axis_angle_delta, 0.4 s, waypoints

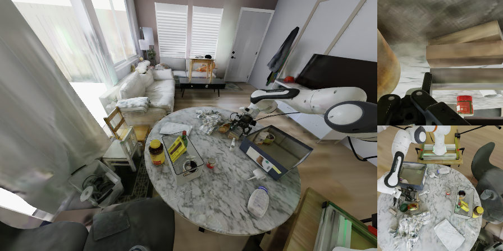R 631 -227 51, -3 72 -69, -100 -3 1, 75. Camera 381 449 609, 60 -50 -63, -61 -79 5

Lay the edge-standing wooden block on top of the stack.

position: 0.3 -0.5 -0.7; rotation: -0.97 -0.23 0.04 1.5; gripper: 3.6
